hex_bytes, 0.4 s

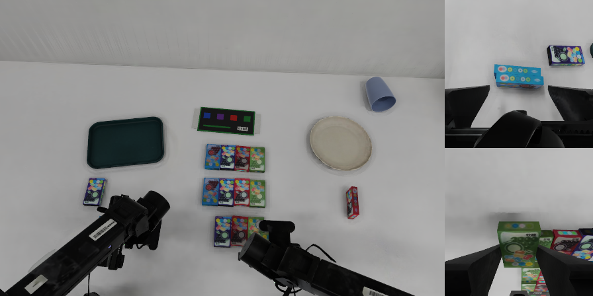R 134 836 156, 2 92 40, -100 0 5, 45. L -281 812 196, -58 80 18, 10 -15 98, 87. Camera 883, 1 88 48, 100 -1 0

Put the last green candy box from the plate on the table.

96091A7967E18047E18EE8307EE8357DD8C1803000
